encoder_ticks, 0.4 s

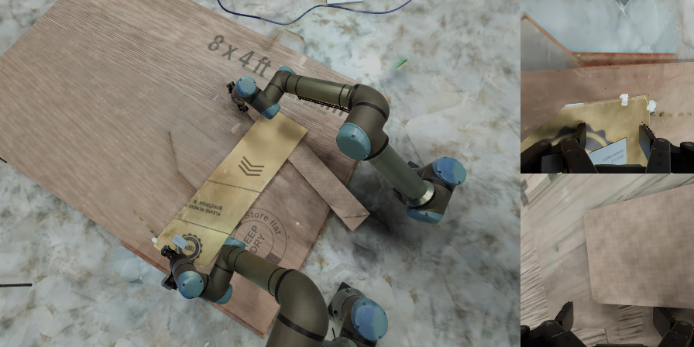R joints 92 -30 53 -137 -100 -66, 914 -180 23, 38 -16 -91, -84 35 -41, 87. L joints 100 -52 103 -175 -97 100, 709 534 30, 58 -2 -82, 82 -2 58, 61. Camera 413 340 1212, 16 -23 -96, -82 -57 0
3100,1710,2655,493,907,1295,87,3187,1454,3219,52,945,3188,61

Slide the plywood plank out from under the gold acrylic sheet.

3081,1698,2677,493,902,1311,87,3187,1454,3219,52,945,3188,62
